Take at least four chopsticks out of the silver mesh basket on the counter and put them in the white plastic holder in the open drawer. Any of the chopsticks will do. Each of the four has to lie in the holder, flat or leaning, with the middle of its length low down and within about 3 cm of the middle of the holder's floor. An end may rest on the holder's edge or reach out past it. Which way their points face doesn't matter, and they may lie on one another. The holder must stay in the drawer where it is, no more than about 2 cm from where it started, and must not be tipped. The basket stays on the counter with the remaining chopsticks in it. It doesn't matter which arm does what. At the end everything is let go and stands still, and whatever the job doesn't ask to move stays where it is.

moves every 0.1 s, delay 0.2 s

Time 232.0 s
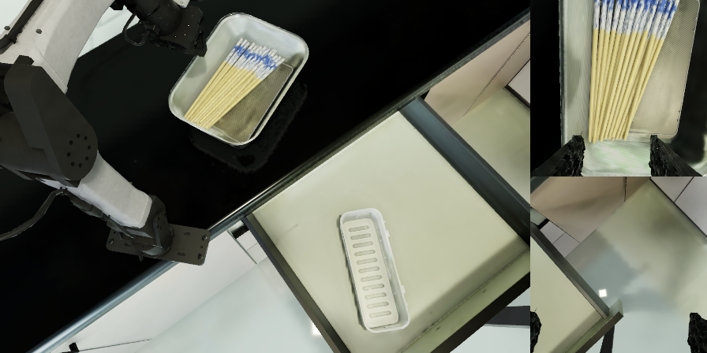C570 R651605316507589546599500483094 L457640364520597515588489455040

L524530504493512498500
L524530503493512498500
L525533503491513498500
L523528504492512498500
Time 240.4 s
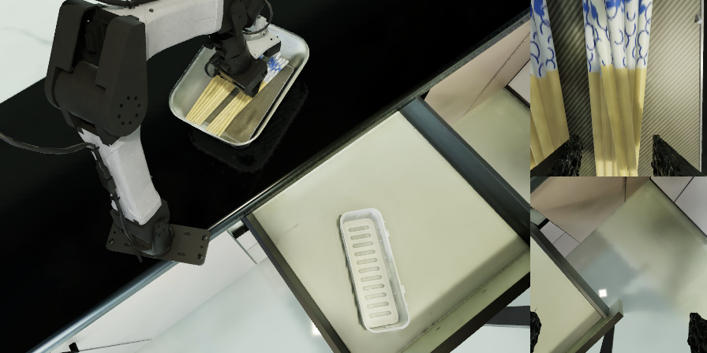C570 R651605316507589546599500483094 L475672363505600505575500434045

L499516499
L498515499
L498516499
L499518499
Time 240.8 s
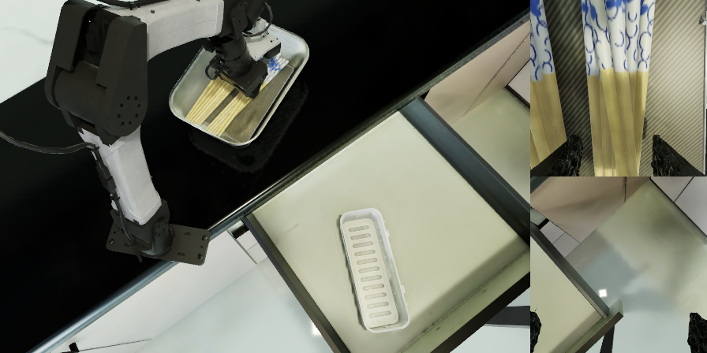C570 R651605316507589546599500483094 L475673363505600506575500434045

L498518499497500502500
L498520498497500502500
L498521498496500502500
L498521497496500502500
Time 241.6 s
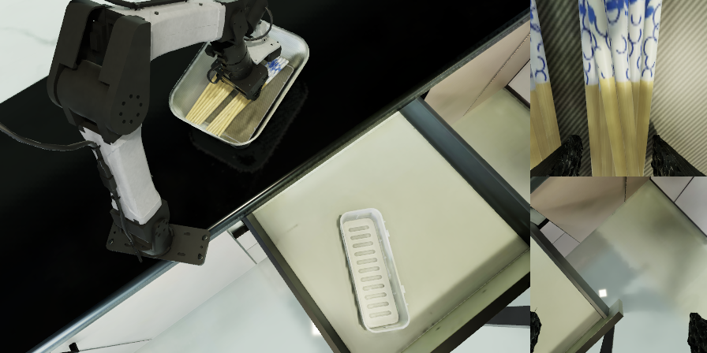C570 R651605316507589546599500483094 L475676364505600507575501434045

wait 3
L500500500500500500495
L500500500500500500495
L500500500500500500494
L500500500500500500494
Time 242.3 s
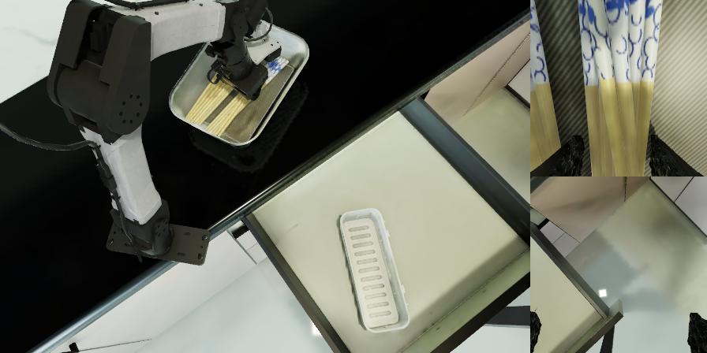C570 R651605316507589546599500483094 L475676364505600507575501434041

L500500500500500500494
L500500500500500500494
L500500500500500500494
L500500500500500500494
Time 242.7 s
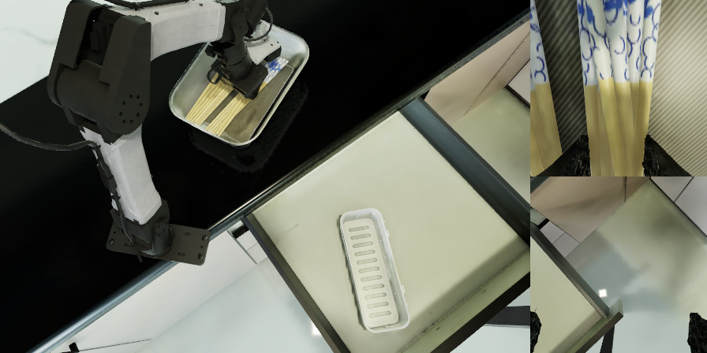C570 R651605316507589546599500483094 L475676364505600507575501434034

L500500500500500500495
L500500500500500500495
L500492500500500500507
L500485500
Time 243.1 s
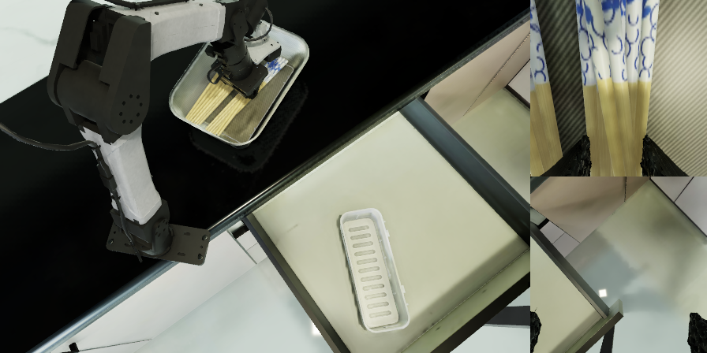C570 R651605316507589546599500483094 L475676364505600507575501434033

L500462500
L501440502
L502446503
L500464500
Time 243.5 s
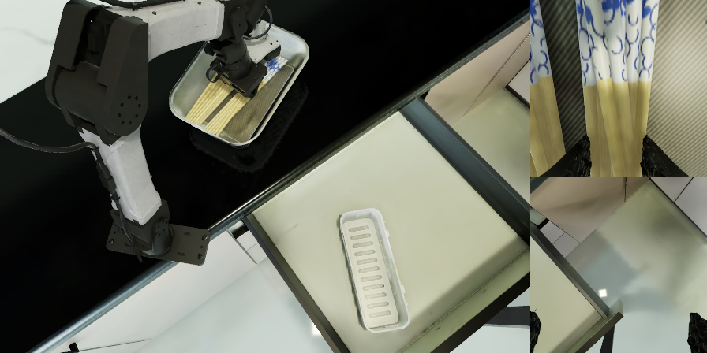C570 R651605316507589546599500483094 L475670364505600508576501434033

L497488492496500502500
L496499491495500503500
L499498495497500502500
L500498498
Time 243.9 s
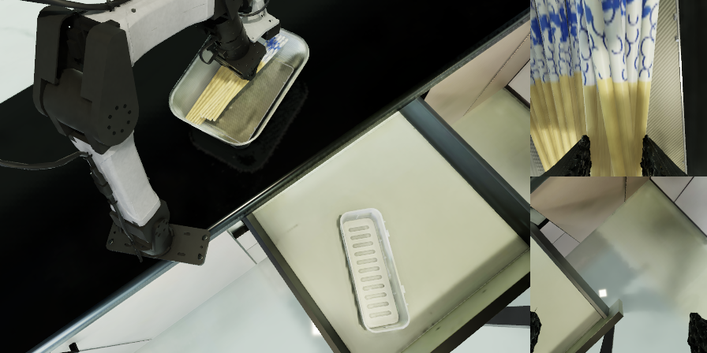C570 R651605316507589546599500483094 L475661365506599510576502435033

L501498500
L501498501
hold
hold
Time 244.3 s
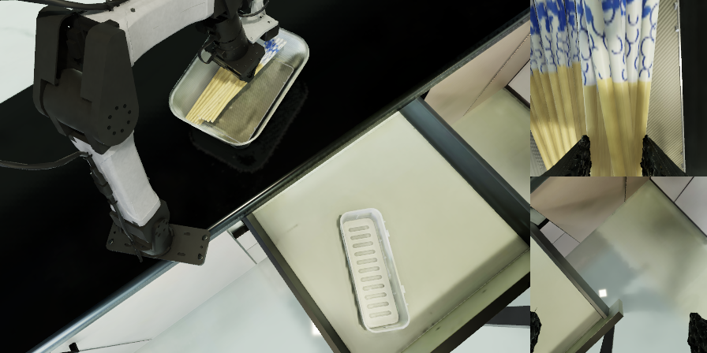C570 R651605316507589546599500483094 L475660364505599509576502435033

L500502500
L500502501
L500502501
L501503501
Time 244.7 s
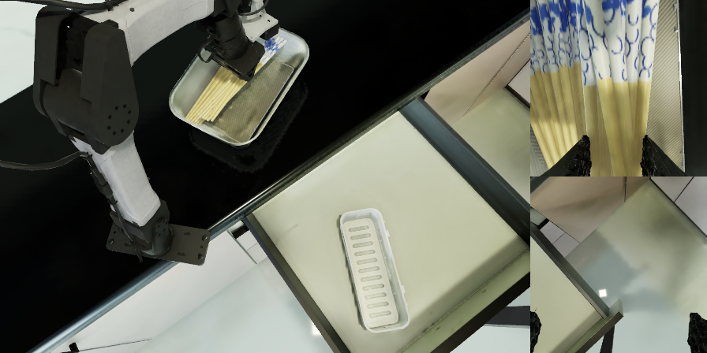C570 R651605316507589546599500483094 L475660364505599509576502435033

L500503500
hold
hold
hold
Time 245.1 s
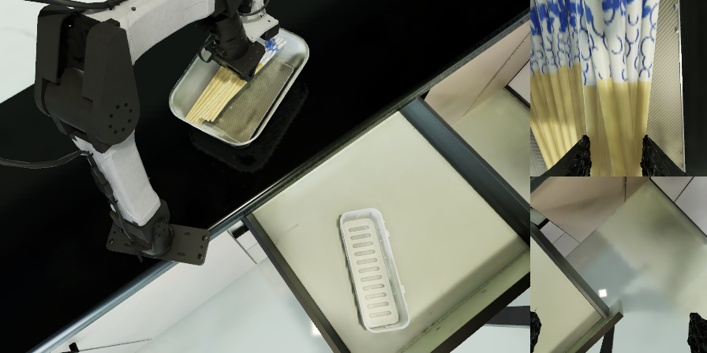C570 R651605316507589546599500483094 L475661364505600508576502435033

L507493495500505500500
L513486490500509500500
L523477481501516501500
L531471473502522501500
L533472467502526502500
L531473467503527502500
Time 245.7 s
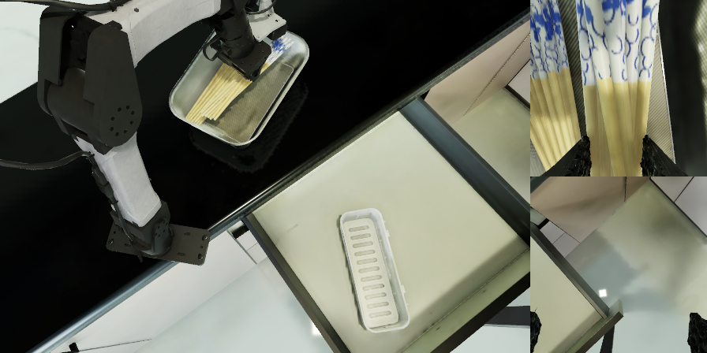C570 R651605316507589546599500483094 L481657361505600508568502427033

L519476476503520501500
L519479477504520500500
L522481475505522499500
L517482480505518499500
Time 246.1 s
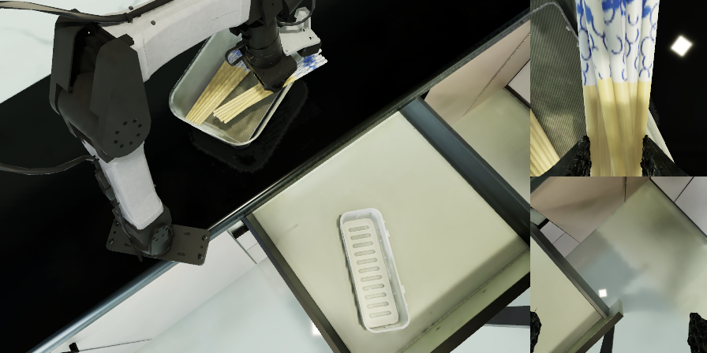C570 R651605316507589546599500483094 L491654353504600507550504413033

L523484477505521498500
L524486476505522498500
L518487482505518498500
L523489479505520498500
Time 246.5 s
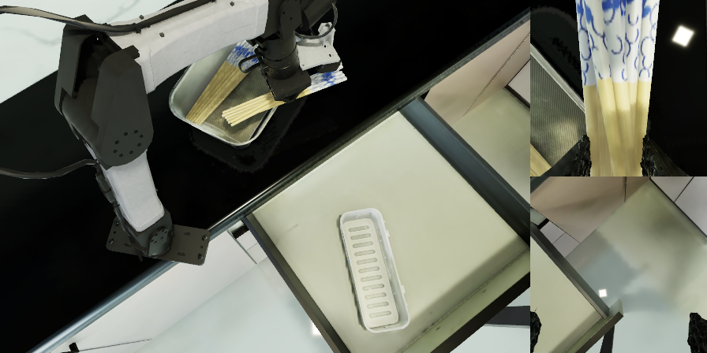C570 R651605316507589546599500483094 L498653346505600508533506406033

L527491478505522497500
L522491484505518497500
L527494481505520496500
L530497481505522496500
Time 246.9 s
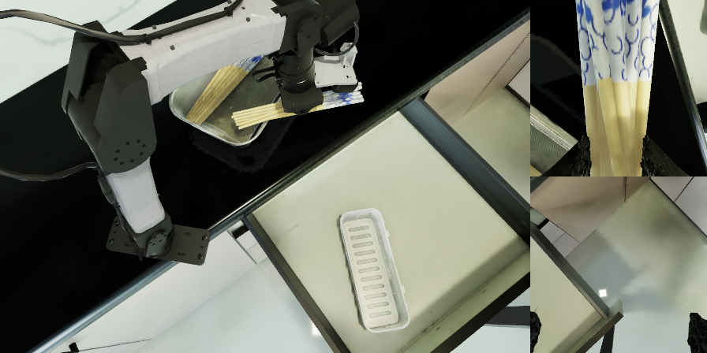C570 R651605316507589546599500483094 L505653338505600508513507401033

L525497487505518496500
L530501483504520495500
L533505482504522495500
L527505486504518496500
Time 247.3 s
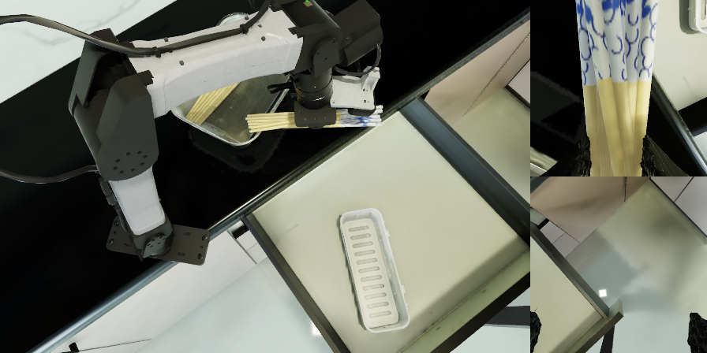C570 R651605316507589546599500483094 L512653332508599509496510401033

L531508482503521496500
L533509481503523495500
L527508486503519495500
L531509482502521494500
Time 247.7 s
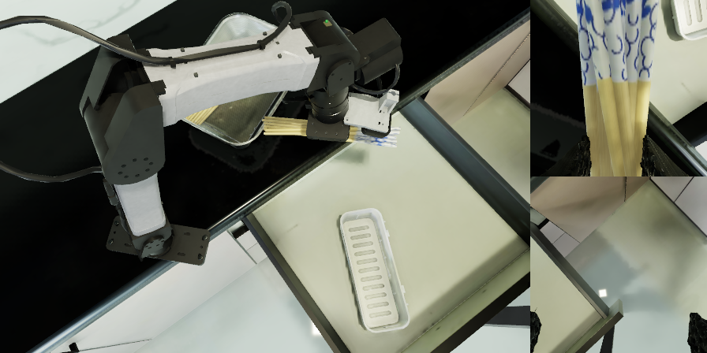C570 R651605316507589546599500483094 L519656327511599509478512403033

L534510479502523493500
L539515474502527493500
L541517470501528493500
L532511478500522493500
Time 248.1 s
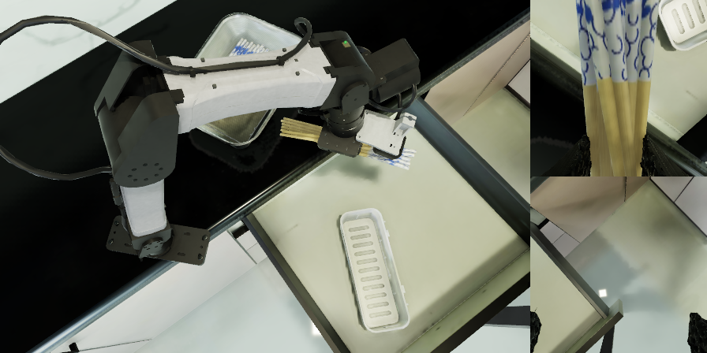C570 R651605316507589546599500483094 L526660322515598510459515410033

L530507481499520492500
L529504483498518491500
L529505482498518492500
L527504481498517493500
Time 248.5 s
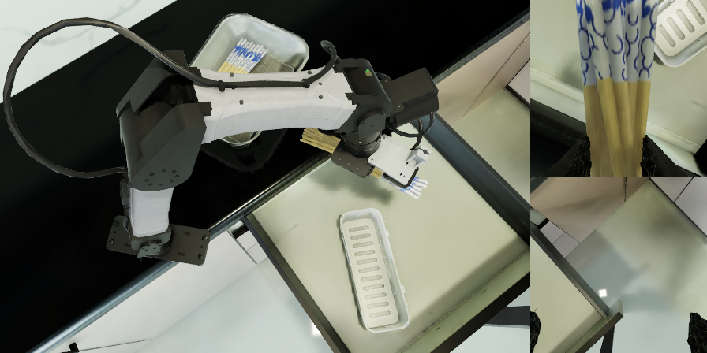C570 R651605316507589546599500483094 L533664317519598508443517419033

L525503482497515493500
L522501485497513493500
L520500486497511493500
L519500486497511494500
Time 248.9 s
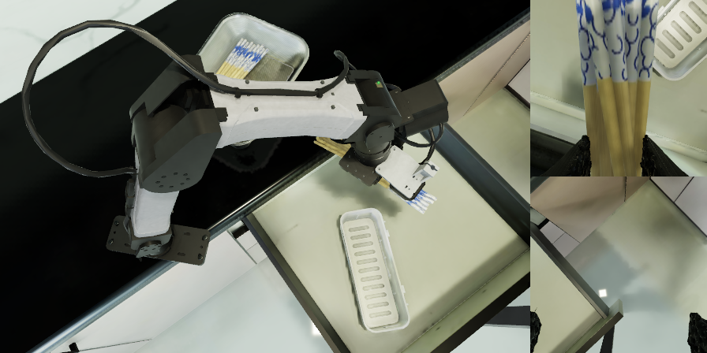C570 R651605316507589546599500483094 L538667313521598505434518427033

L519500486497510494500
L519500486497510494500
L517501487497510494500
L515499488497508494500
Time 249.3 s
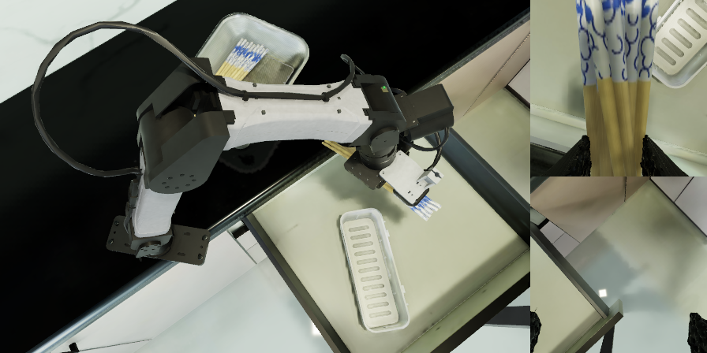C570 R651605316507589546599500483094 L540668311523597503430519431033

L513498490497506495500
L512497491497505495500
L511498491497505495500
L510498491497505496500
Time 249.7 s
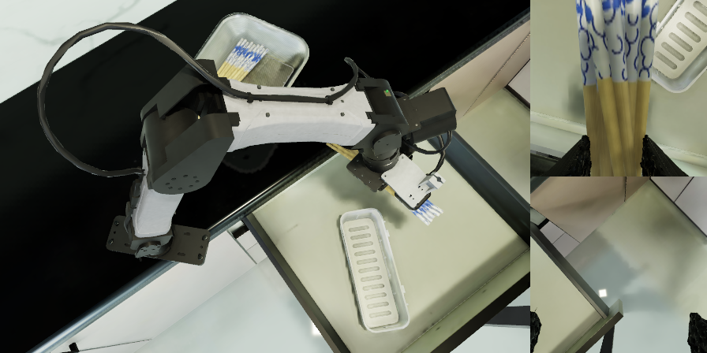C570 R651605316507589546599500483094 L541668311524597503428519433033

L510498492497504496500
L508498493497503496500
L506499495498502497500
L504499497
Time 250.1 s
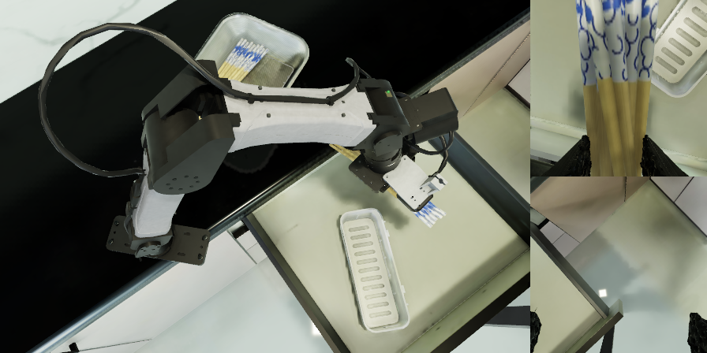C570 R651605316507589546599500483094 L543668309526597500427520435033

hold
hold
hold
hold
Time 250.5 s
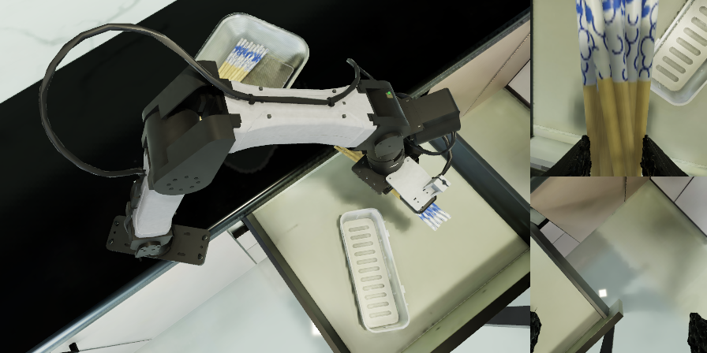C570 R651605316507589546599500483094 L544668308528596499427521435033

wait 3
L499505489499504502500
L498510477498508503500
L498515464497513504500
L497519456496515505500
L495521455495516506500
L494518468496511505500
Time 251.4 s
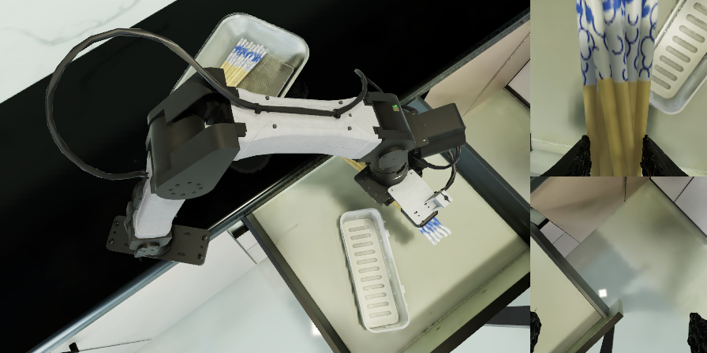C570 R651605316507589546599500483094 L546670300526596495420518443033

L493518470496511506500
L493518468496512506500
L493521461496515507500
L494516467497513506500
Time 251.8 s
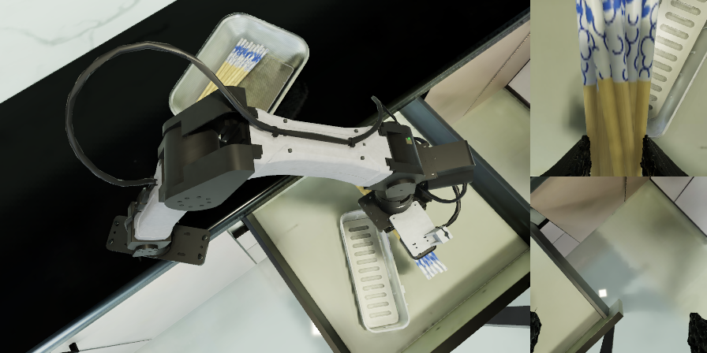C570 R651605316507589546599500483094 L546675289521597488413513453033

L495514467497513505500
L496513468497513505500
L495517463496515506500
L493515471497512507500
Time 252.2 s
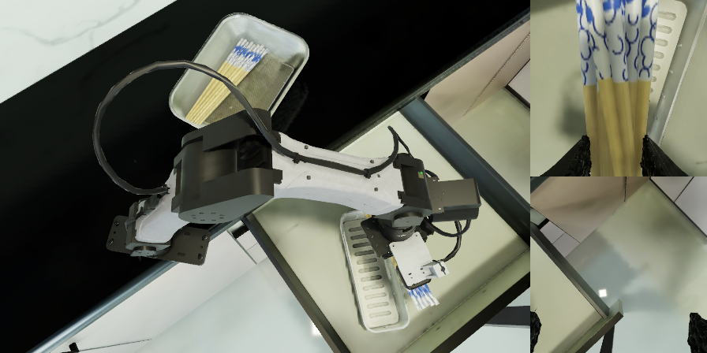C570 R651605316507589546599500483094 L546681278516597484406510466033

L490522476497512508500
L489528482497512509500
L489530484497512509500
L488537491497508507500
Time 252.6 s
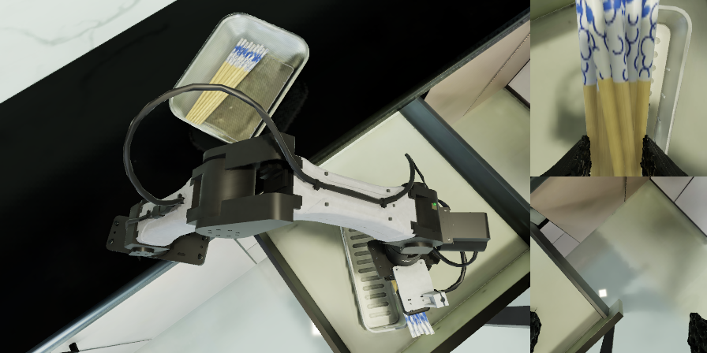C570 R651605316507589546599500483094 L548687269511597479402506479033

L488539495496506505500
L491531498496503503500
L490533502495502503500
L487534503495501504500
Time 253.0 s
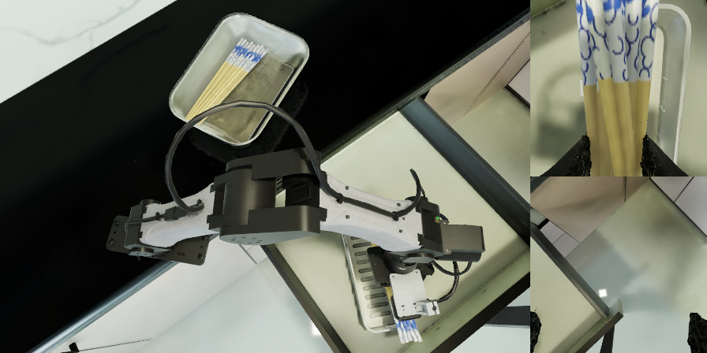C570 R651605316507589546599500483094 L547698266506597476401503486033

L487537505494500503500
L486536509494500504500
L487527509495499503500
L488521510495500503500
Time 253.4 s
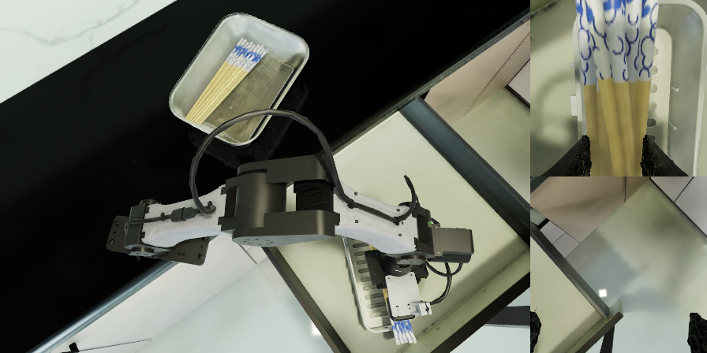C570 R651605316507589546599500483094 L547707266506596472401502487033

L488517510495500503500
L487514508496500504500
L485514509497500504500
L485513509497500504500
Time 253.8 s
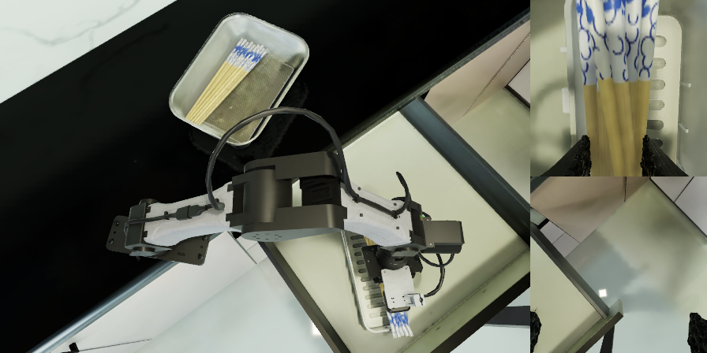C570 R651605316507589546599500483094 L547711269507595470401503487033

L484513509496500505500
L483514510496499505500
L482514511496499506500
L483513510496500505500
